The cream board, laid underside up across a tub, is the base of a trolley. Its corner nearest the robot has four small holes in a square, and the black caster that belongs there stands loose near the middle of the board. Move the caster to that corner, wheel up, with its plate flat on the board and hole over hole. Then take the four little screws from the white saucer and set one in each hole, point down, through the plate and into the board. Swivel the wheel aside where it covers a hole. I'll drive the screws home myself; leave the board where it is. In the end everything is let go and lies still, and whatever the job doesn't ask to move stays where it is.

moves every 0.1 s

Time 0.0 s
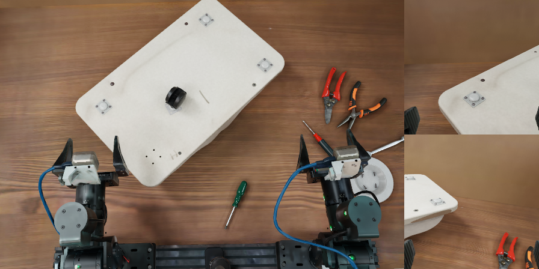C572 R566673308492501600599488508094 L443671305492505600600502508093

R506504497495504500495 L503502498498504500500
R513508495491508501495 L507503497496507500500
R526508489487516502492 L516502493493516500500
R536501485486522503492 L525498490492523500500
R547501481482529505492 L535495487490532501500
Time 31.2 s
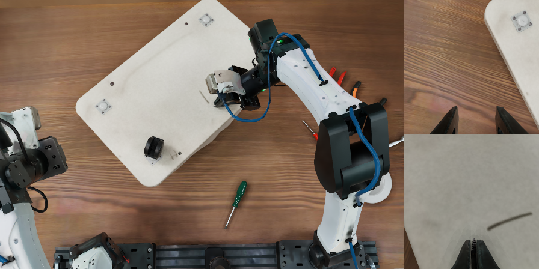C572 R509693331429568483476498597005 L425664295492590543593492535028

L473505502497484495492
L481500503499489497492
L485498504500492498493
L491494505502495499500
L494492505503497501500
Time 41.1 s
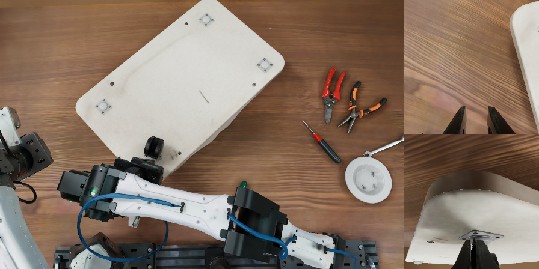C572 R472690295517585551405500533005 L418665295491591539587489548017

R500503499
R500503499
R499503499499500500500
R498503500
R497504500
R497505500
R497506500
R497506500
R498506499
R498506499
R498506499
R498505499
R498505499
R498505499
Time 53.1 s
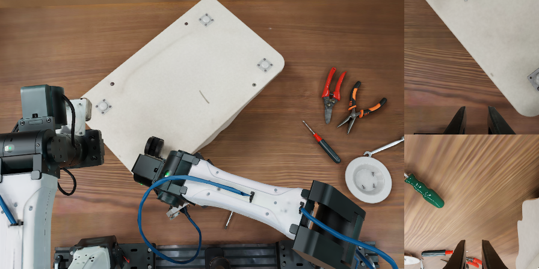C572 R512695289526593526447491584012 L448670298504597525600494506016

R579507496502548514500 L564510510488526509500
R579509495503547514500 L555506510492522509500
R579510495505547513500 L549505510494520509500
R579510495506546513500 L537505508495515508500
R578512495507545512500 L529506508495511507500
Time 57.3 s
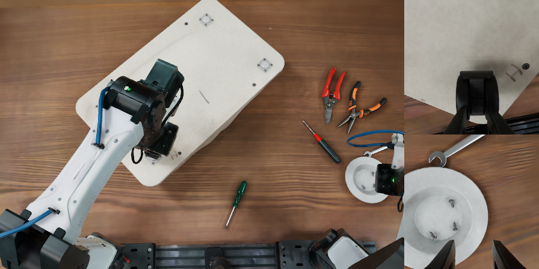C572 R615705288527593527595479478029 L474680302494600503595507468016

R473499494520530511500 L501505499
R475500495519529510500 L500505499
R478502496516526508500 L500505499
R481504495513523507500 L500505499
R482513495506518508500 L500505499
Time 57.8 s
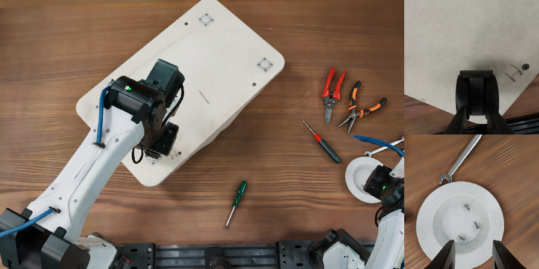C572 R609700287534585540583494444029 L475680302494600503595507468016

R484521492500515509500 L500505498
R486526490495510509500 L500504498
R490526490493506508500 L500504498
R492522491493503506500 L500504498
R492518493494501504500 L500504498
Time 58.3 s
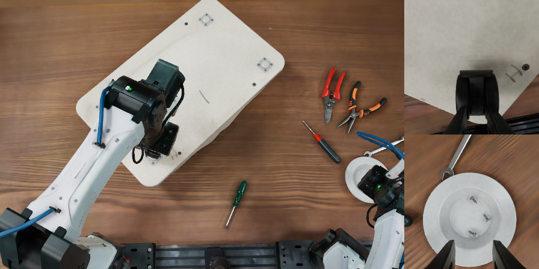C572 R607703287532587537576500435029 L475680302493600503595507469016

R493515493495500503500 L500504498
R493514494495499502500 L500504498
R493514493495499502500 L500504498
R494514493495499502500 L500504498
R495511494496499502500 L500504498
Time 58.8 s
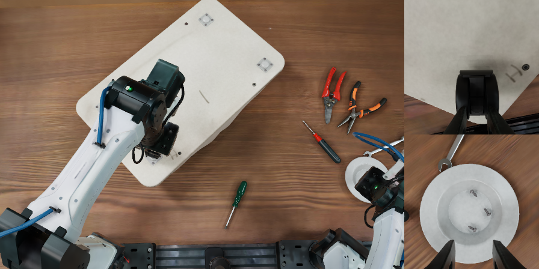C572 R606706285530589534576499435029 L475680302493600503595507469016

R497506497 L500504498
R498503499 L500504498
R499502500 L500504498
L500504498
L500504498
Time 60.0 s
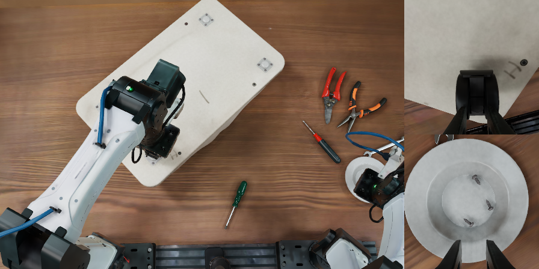C572 R606712284521595523587493451018 L475680302494600503590507456016

R525498514483463493492 L503504496496533501500
R525499512483464492494 L503504495496538501500
R525499510484467490500 L503505495496541501500
R521499509487472491500 L503505494496543501500
R517500508489477492500 L502505493496544501500
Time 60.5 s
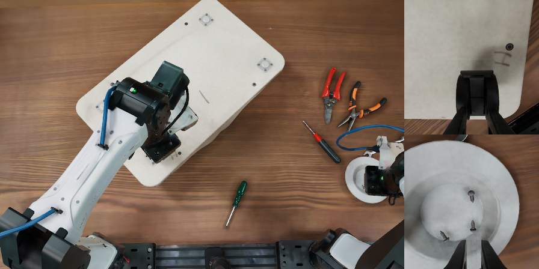C572 R612716286520598510598481491011 L476680301494600503561506421016

R513501506492485496500 L501505492496545501500
R509503504494490498500 L500505492496545502500
R508500505497495499500 L499505491496542502500
R508496507500497498500 L498505491496540501500
R508493509501498498500 L497504491496534501500
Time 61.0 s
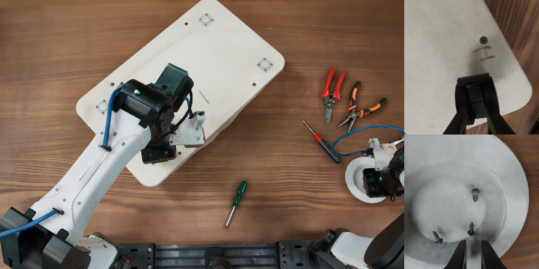C572 R613719285520598503598480502011 L477680300494600503516504401016

R508493509502498498500 L496504491497529501500
R507493509502498498500 L496504492497522501500
R507493509 L495504492497517501500
R506494507 L496504492498511501500
R503497504 L496504493498507501500
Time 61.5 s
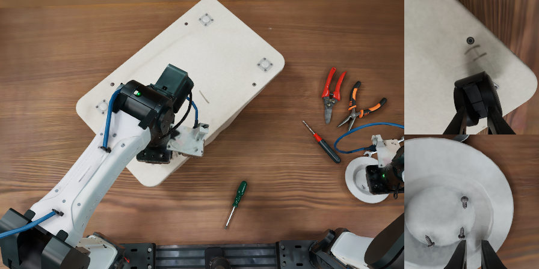C572 R615717287521598505598479503011 L477680299495600503494502400016

L496504493498504501500
L496504494499503500500
L496504494
L496504493
L495504493
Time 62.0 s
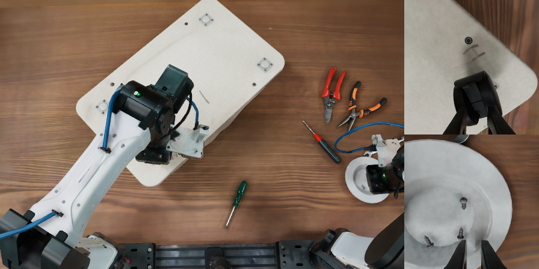C572 R615717287521598505598478503011 L477680299494600503491502400016

L495504493
L495504493
L495504493
L495504493
L495504494
L495504494
R501494501503503499500 L494501494500500500500
R502488502506505499500 L493498494
R498483502512511501500 L494495494502500499500
R494480502517517502500 L495492495504500498500
R487480500523525505519 L495486495507499496500
R481484496526531508519 L494481496509497495500
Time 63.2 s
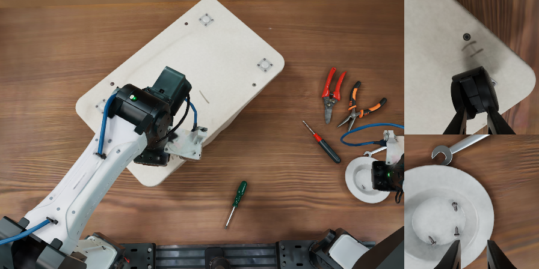C572 R615709289526595520596477486025 L476678298496600506491505401016

R476488493526533509510 L493484500508489495500
R475490494526533509500 L492490505505482496500
R478493495523530508500 L490494513504470495500
R481496495520527507500 L489494519505462495500
R484505494513523507500 L490494525507456494500
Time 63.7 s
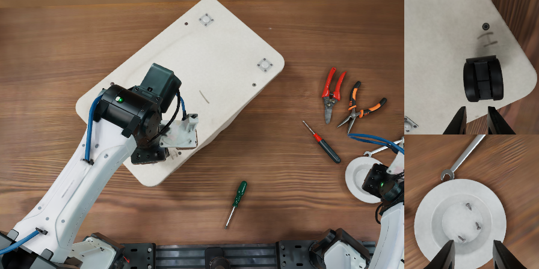C572 R609702288533587538585490449030 L474676301497599510519510402016

R484513493508519508500 L490493527508453494500
R487520491501514509500 L489492527508451495500
R491521491497510508500 L489491528508451495500
R494517492497506506500 L488492529509450496500
R496513493498504504500 L487492529510450497500
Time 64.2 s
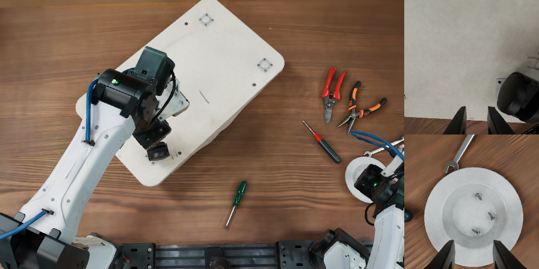C572 R605705287530589535579498439030 L471676310493599513569514429016

R497509494499503502500 L486491528510450498500
R497509494499503502500 L486491528510450499500
R497509494499503502500 L485491528510449500500
R497509494500503502500 L483492526510449501500
R497507495 L482492525510450502500
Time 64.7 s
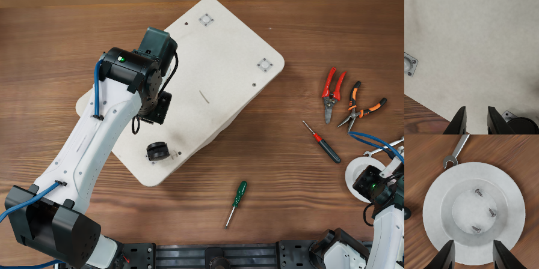C572 R604707286529589534578498438030 L469675321483597515596519480016

R499504497 L482491525510450503500
L483491523509454504500
L484492521509458504500
L485493518508465503500
L485493516508470503500
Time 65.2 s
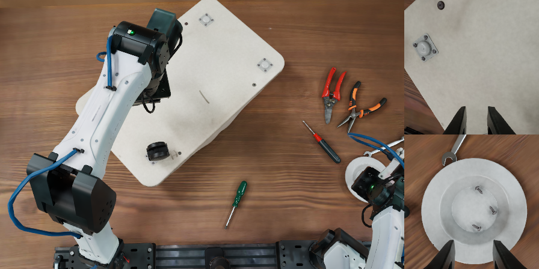C572 R604708286529589534578499437030 L465674329472596509593524529016

L487493512507477503500
L488493509506482502500
L490493506504488502500
L491494505503492501500
L491495504503495501500
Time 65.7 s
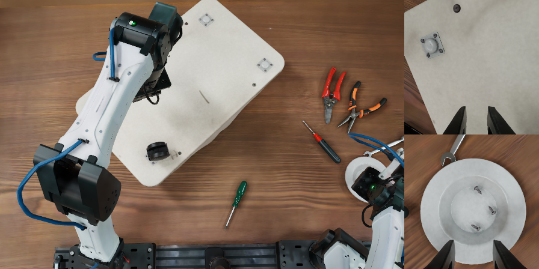C572 R604708286529589534577499437030 L464674331469595507586524544016

L491495503503497501500
L491495503502497501500
L493495502502498501500
L496495502
L498497501
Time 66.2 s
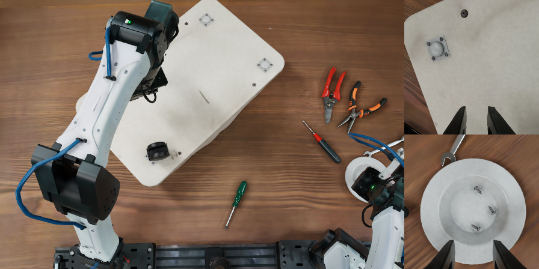C572 R604708286529589534577499437030 L462673332468594508585525547016

L499497500
L500498500
L500498500
L500498500
L500498500
L500498500
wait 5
R502501501497496500495
R505502501494492500495
R510505503488482500492
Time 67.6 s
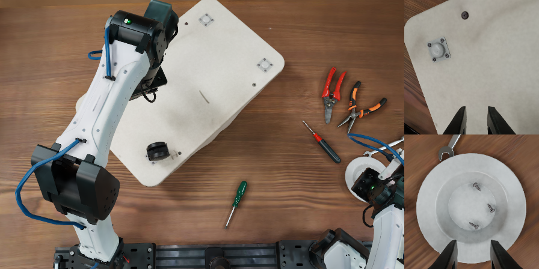C572 R605710285527591531580497439024 L462673332468594508585525547016

R516503507484474499492
R521500512482466496492
R522500513481462494492
R522501510481464492494
R522501507482467490500
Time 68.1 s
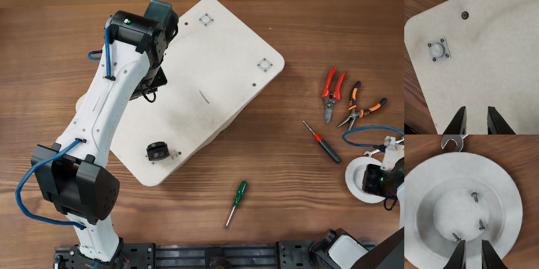C572 R610714287519597517596486474012 L462673332468594508585525547016

R519502505484472491500
R516503505486476492500
R511505504488483495500
R508505503491489497500
R507501505494493497500
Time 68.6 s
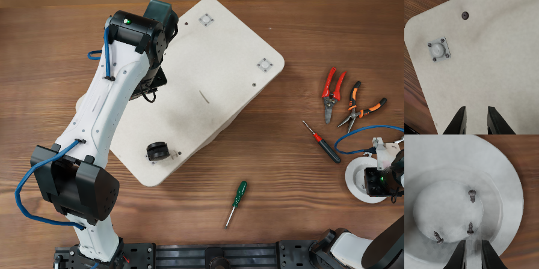C572 R613718285519598506598481498012 L462673332468594508585524547016

R507498507497495497500
R507495509499496497500
R507495509499496497500
R507495509500497497500
R507495508500497497500
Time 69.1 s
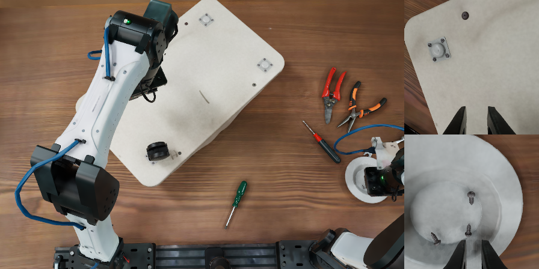C572 R614718286520598505598480500012 L462673332468594508585524547016

R505496506500498498500
R503498504
hold
hold
hold
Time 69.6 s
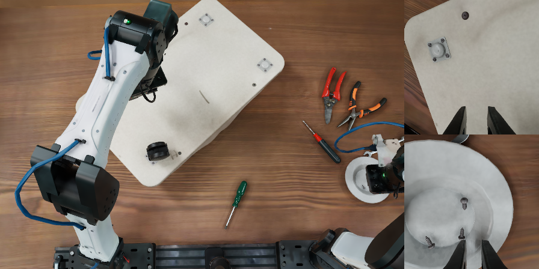C572 R615717287521598505598479502012 L462673332468594508585524547016

hold
R500494501503502499500
R501488502506503498500
R497484501511510500500
R492482500515517503500
R485483497521525506518
R479485493525531509518
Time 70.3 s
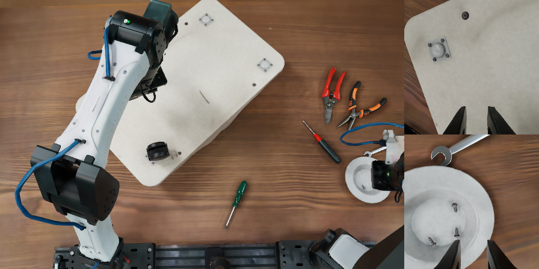C572 R615709290526595519596476485025 L462673332468594508585524547016

R474488491526532510509
R474490493526532509500
R476495494522529508500
R480497494520527507500
R482506493513523508500
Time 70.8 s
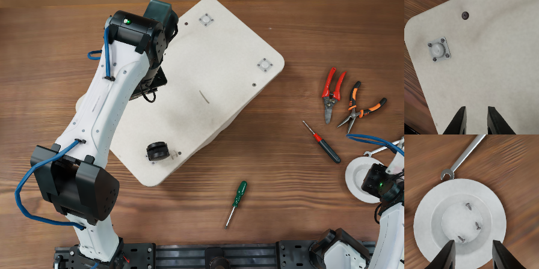C572 R609702288533586538585489449029 L462673332468594508585524547016

R483513492507519509500
R486520491501514510500
R489522490497510509500
R493518491497507507500
R494515492497504505500
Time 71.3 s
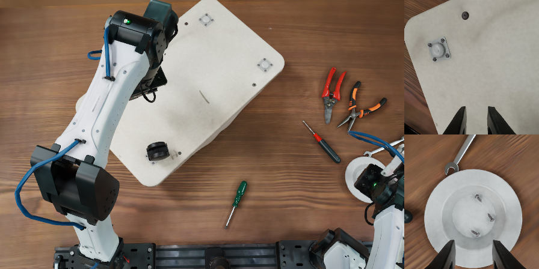C572 R605705288531588536579497439029 L462673332468594508585524547016

R495511493499503503500
R495510493499503503500
R495510493499503503500
R495510493499503503500
R496507494499502502500
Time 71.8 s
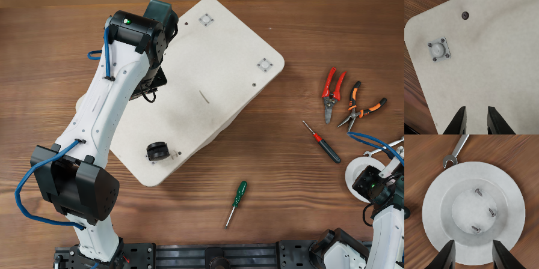C572 R604707286529589534578498438029 L462673332468594508585524547016

R498504497
hold
hold
hold
hold
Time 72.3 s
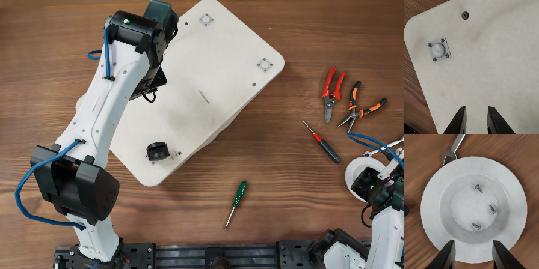C572 R604708286529590534578498437029 L462673332468594508585524547016

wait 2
R503501500498496500495
R505502501495492501495
R511505502489482500492
R516503507485474499492
R522500512483466496492
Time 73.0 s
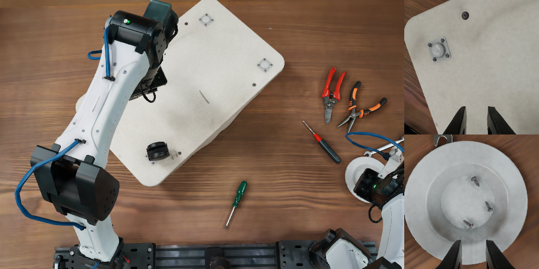C572 R606712285522594524586492450017 L462673332468594508585524547016

R524499514481462494492
R524500511481464492495
R524500509482466491500
R520501506485472492500
R516502505486476493500
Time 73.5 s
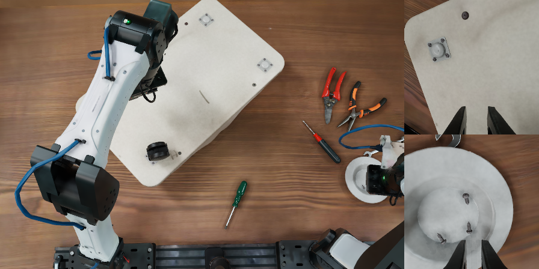C572 R613715287521597511597481488012 L462673332468594508585524547016

R510505503489483496500
R507506503491488498500
R506502505495492499500
R506498507498494498500
R507495509500496498500
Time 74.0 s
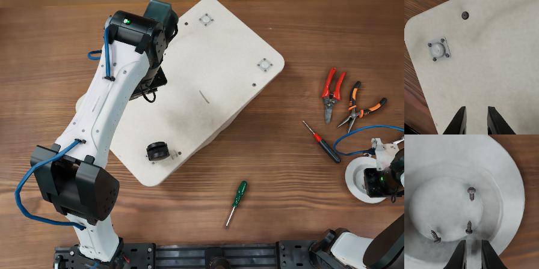C572 R613718285520598504598480499012 L462673332468594508585524547016

R507495509500496498500
R507495509500497498500
R506495509500497498500
R504496507
R502498503
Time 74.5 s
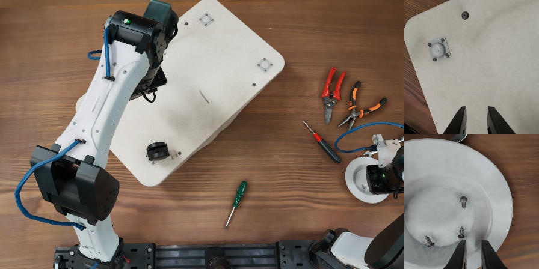C572 R615717287521598505598479501012 L462673332468594508585524547016

hold
hold
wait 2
R500494501503502500500
R501488502506504499500
R497484502512510500500
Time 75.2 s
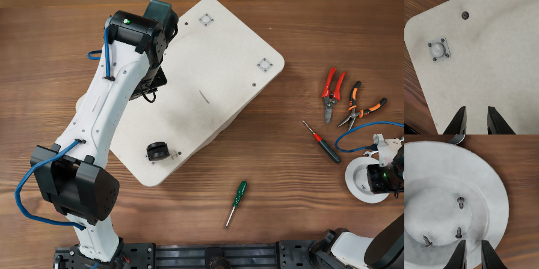C572 R615715288523597507597477501012 L462673332468594508585524547016

R494481502517517502500
R486482499523525506519
R479486494525531509519
R474488493526532509509
R475489496526532509500
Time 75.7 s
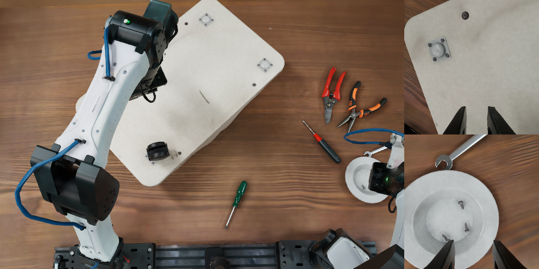C572 R612706289528592528593481469030 L462673332468594508585524547016

R478493495523530508500
R481496495521527507500
R483505494514523507500
R484512494508519508500
R487519493502514509500
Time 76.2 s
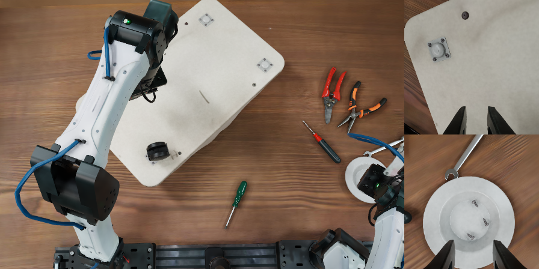C572 R606703288532587538582495443030 L462673332468594508585524547016

R491521492498510509500
R494517492497507506500
R495513494498504504500
R496509495500503502500
R496509495500503502500
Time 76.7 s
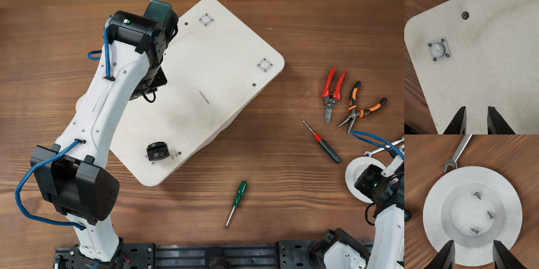C572 R605706287530589535579498439030 L462673332468594508585524547016

R496508495500503502500
R496508495
R497506496
R499503498
hold
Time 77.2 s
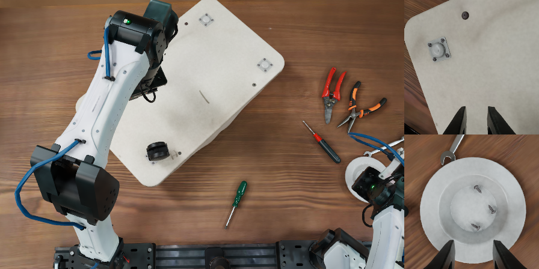C572 R604708286529590533577499437030 L462673332468594508585524547016

hold
hold
hold
R503502500497495500495
R505503501495491501495
R510505503488482500492
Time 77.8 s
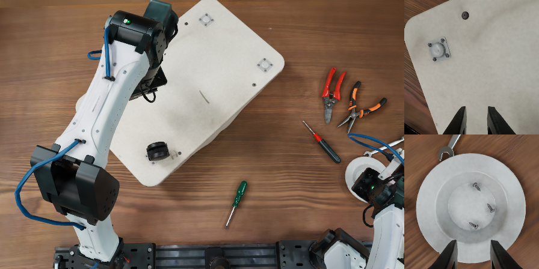C572 R605710285527591530580497440024 L462673332468594508585524547016

R516503507485474499492
R522500512483466496492
R524499513481462494492
R523500511481463492494
R523501508482466491500
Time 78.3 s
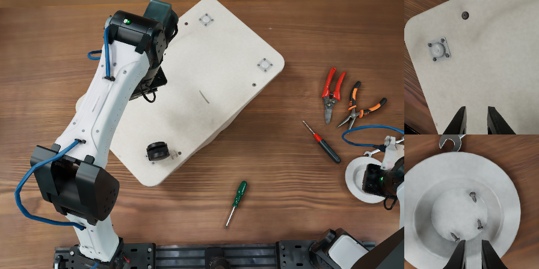C572 R611714287520597516595485474012 L462673332468594508585524547016

R519502505485471492500
R516503505487476493500
R511504504490483496500
R508505504492488498500
R506502505495492499500
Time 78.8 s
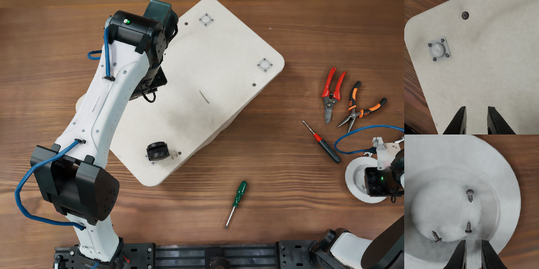C572 R613718285520598505598480498012 L462673332468594508585524547016

R506498507498494498500
R507495509499496498500
R507495509500496498500
R507495509500496498500
R506496508500497499500
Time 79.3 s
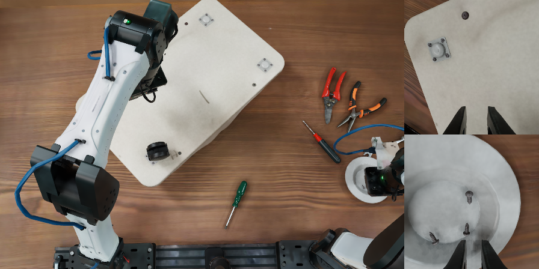C572 R614717286520598505598480501012 L462673332468594508585524547016

R505497507
R502498503
hold
hold
hold
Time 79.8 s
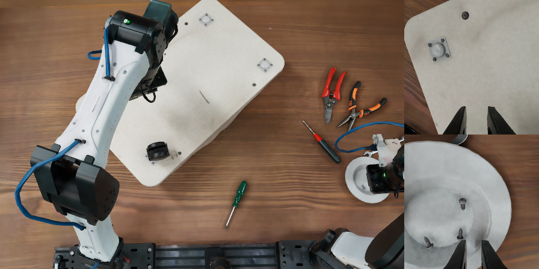C572 R615717287521598505598479502012 L462673332468594508585524547016

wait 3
R498503502501500501500
R497506504501500503500
R494509504501500505500
R494510505502499505500
R495508505502499504500
R495507504502500504500
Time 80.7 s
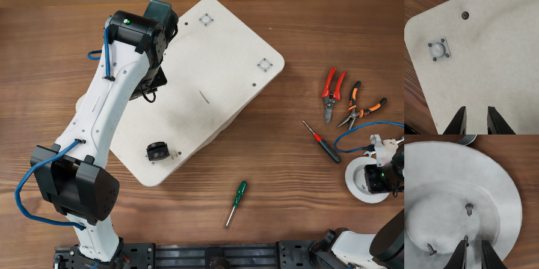C572 R614720287518598504598482503012 L462673332468594508585524547016

R495506503501500503500
R496504503502500503500
R497502504502500502500
R498502504503500502500
R498502503503500502500
R498502503
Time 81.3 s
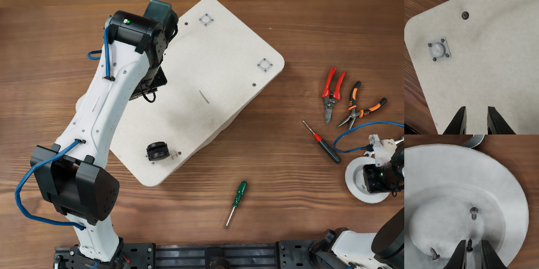C572 R613720288516599504599484504012 L462673332468594508585524547016

R498502501
R498501500
R499501499
R500501498
R500501498
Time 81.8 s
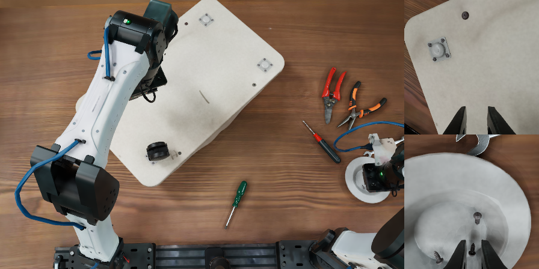C572 R613721289515599506599485504012 L462673332468594508585524547016

R499501498
R499501498
R499501498
R499501498
R499501498
R499501498
R499501498
R499501498
R500501498
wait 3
R501501499499501500500
R501502498
R500503498498500500500
R500503497
R499504497497500501500
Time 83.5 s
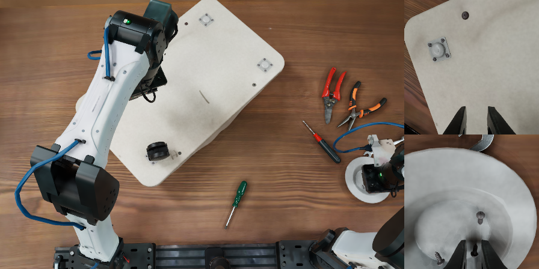C572 R612721288514599505599486504012 L462673332468594508585524547016

R499504497
R499504497
R499503498498500500500
R499503498
R500502498
R499502498
R499502499
R500502499
R500502498
R500502498
R500502498
R500502498498500500495
R500502499498500500495
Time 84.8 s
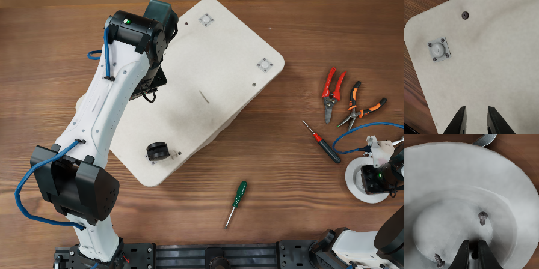C572 R612722288514599503599486504006 L462673332468594508585524547016

R499502499498500501495
R498502499498500501495
R498502499
R499502499
R499502498499500501506
R499502498
R498502499
R498502499
R498502499
R498502499
R498502499
R498502499
R498502499
R500498500500500500500
R502494502502501499500
R503489505504500497500
R505484507505500495500
R501478511507500494500
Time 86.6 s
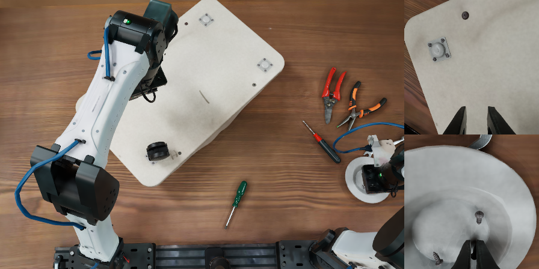C572 R613721288516599506599484504005 L462673332468594508585524547016

R497475513507500495500
R479474517505501497500
R465473521503502500500
R452468530504504500500
R447463537505507500500
